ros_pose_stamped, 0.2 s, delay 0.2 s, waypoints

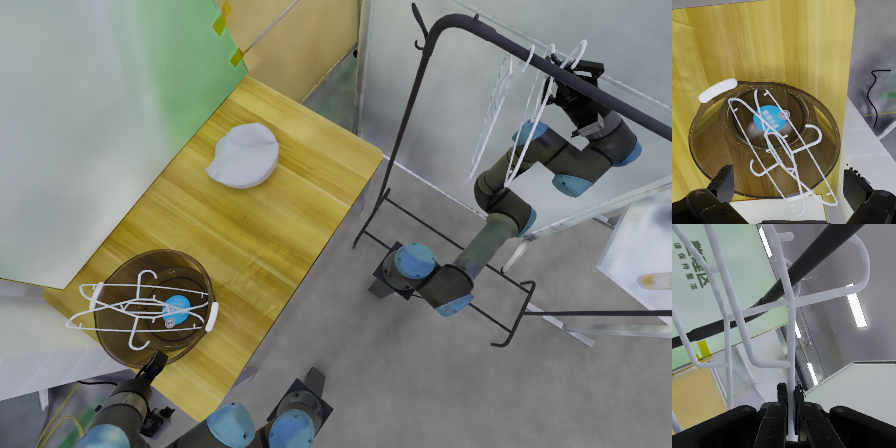R 39 -732 646, 89 7 46, -40 -39 83, 6. L 375 357 402, 44 -1 -90, 2 100 0, 88. Camera 85 -6 1239, 17 -23 -96, -80 -61 0
right_pose: {position: {x: 0.0392, y: -0.7318, z: 0.6459}, orientation: {x: 0.417, y: 0.310, z: 0.723, w: 0.455}}
right_gripper: {position: 0.0064}
left_pose: {position: {x: 0.3745, y: 0.3570, z: 0.4020}, orientation: {x: 0.011, y: 0.974, z: 0.000, w: 0.225}}
left_gripper: {position: 0.0876}

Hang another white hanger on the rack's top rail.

right_pose: {position: {x: 0.0341, y: -0.7169, z: 0.6309}, orientation: {x: 0.414, y: 0.310, z: 0.717, w: 0.467}}
right_gripper: {position: 0.0000}
